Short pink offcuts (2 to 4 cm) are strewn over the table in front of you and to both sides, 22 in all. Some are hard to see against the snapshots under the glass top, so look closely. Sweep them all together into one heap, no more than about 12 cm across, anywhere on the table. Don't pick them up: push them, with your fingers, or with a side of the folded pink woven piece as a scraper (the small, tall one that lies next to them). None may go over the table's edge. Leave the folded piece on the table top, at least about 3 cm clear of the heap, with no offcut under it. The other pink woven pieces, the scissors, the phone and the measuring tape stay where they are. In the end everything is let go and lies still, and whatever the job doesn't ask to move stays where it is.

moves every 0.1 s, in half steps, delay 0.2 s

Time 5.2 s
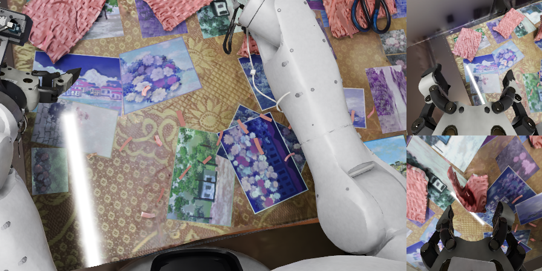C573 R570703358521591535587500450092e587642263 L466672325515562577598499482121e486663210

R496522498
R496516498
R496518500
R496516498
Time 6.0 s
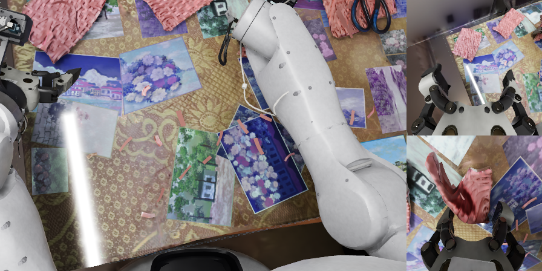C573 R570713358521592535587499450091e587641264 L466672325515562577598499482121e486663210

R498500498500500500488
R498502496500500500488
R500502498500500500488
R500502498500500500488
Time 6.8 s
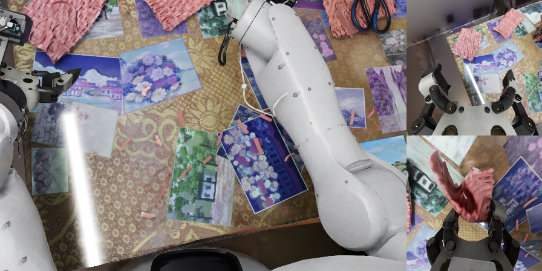C573 R570713357520591535587499451064e587641263 L466672325515562577598499482121e486663210

R500500498500500500494
R500486498500500500494
R500472500500500500504
R502474506
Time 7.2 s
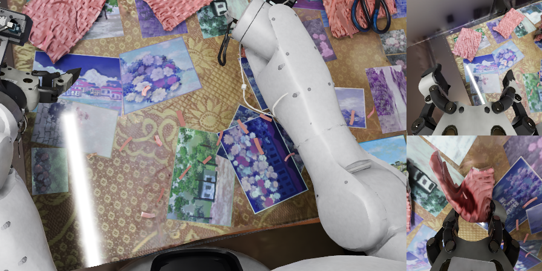C573 R569713357520592535587499451064e587641263 L466672325515562577598499482121e486663210

R502486506
R504498502
R504498502
R502496504
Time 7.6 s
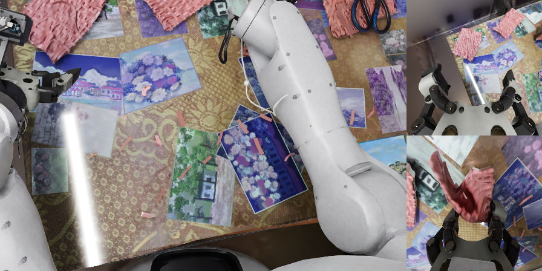C573 R569710357520592535587500451064e587642262 L466672325515562577598499482121e486663210

R502496504
R502496504
R502496504
R502496504
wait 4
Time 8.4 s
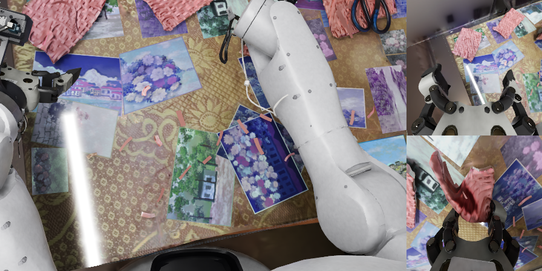C573 R570710357520591535587499451064e587643262 L466672325515562577598499482121e486663210

R516494495500490498500
R531490492500480496500
R555498484502472494500
R566504477502464494500
R574508474502464494500
R574508474501464492500e579552462
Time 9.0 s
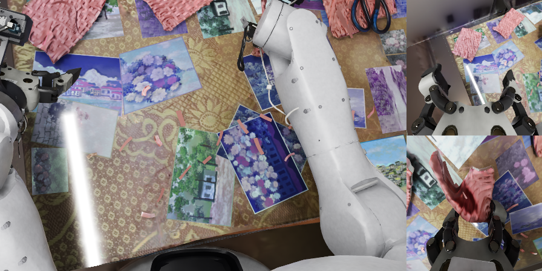C573 R576707356516591539594498467064e592650257 L466672325515562577598499482121e486663210

R572506474499464492500e584542465
R579506478501462490500
R577504478501462492500
R574506474501462492500
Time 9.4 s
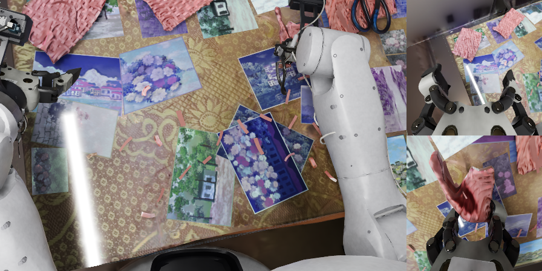C573 R589707352509590544600493494064e606660249 L466672325515562577598499482121e486663210

R576504476501464492500
R576506476501464492500
R571504478500468494500
R565506481500472494500
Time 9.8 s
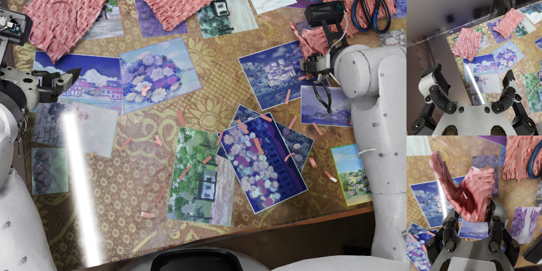C573 R603707348500589546596488523064e620664243 L466672325515562577598499482121e486663210

R555516484502476494500
R551528482500476494500
R533532485498486496500
R521530492498496498500
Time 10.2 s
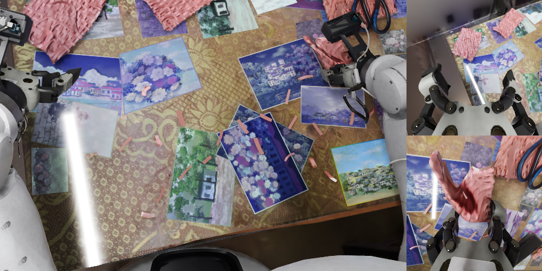C573 R614708345493588547589484543064e631664239 L466672325515562577598499482121e486663210

R492520481
R476512470498496500500
R456510455
R446510446496496502500
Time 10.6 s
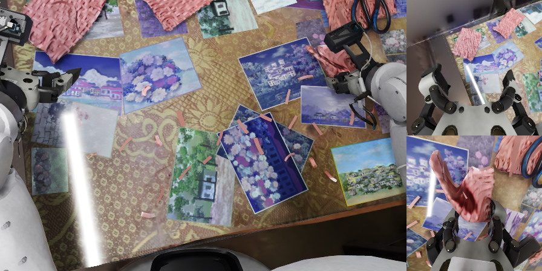C573 R616712343493588547586482547064e634664236 L466672325515562577598499482121e486663210

R441510440496496502500
R443508440
R441508440496498504500
R441508440496496504500
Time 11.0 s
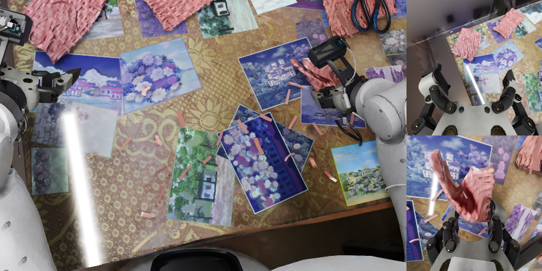C573 R607712334491588546586483549064e632666229 L466672325515562577598499482121e486663210

R445508442496498502500e495504464
R443508440e493504466
R445508442496498502500
R443508440494498504500
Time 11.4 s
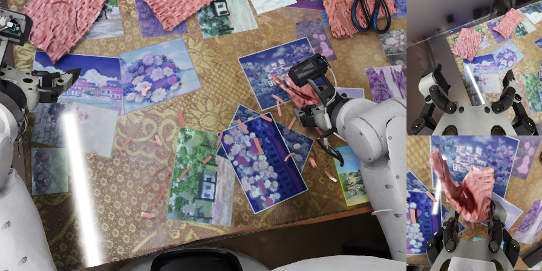C573 R596712323489589545586485550064e630668222 L466672325515562577598499482121e486663210

R443508440494500504500
R443508440494500502500
R443506440494500502500
R443506438494500504500
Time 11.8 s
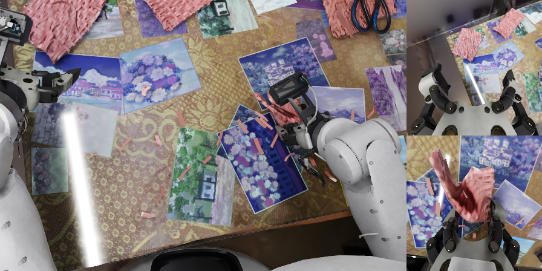C573 R585712313488589544586487550064e627668216 L466672325515562577598499482121e486663210

R443506440494500504500
R445506440494500504500
R443506440494502504500
R443506440494502504500
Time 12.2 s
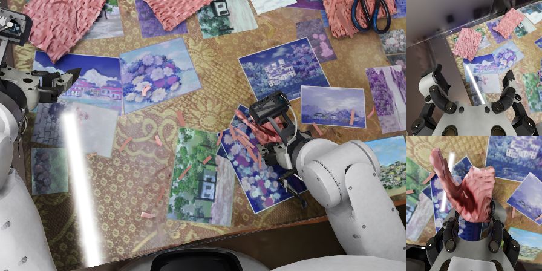C573 R576713304487590542586489549064e623668210 L466672325515562577598499482121e486663210

R450506448494502504500
R458506455496504504500e467492464
R484488471496506502500e471492468
R500474480496508502500
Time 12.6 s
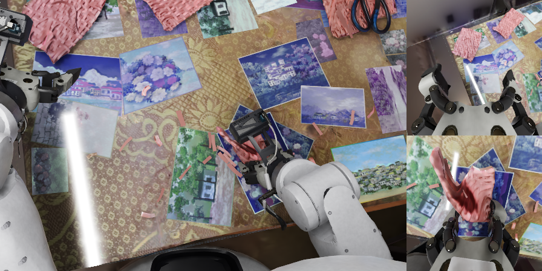C573 R565713293486590540588492548064e619667204 L466672325515562577598499482121e486663210

R533472489500516502500
R555480484500524502500
R571494480498528500500e492484446
R571502478498530500500e484480445
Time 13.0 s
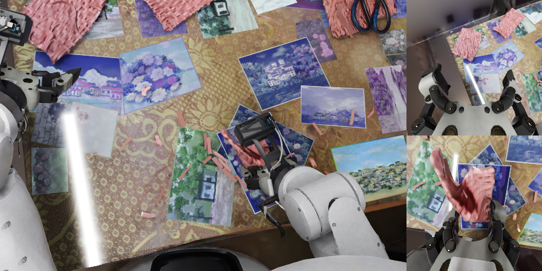C573 R568708290488590541592494540064e616666198 L466672325515562577598499482121e486663210

R566504477496532500500
R566504477498530500500
R569504479498528500500
R571504478498528500500e480476455
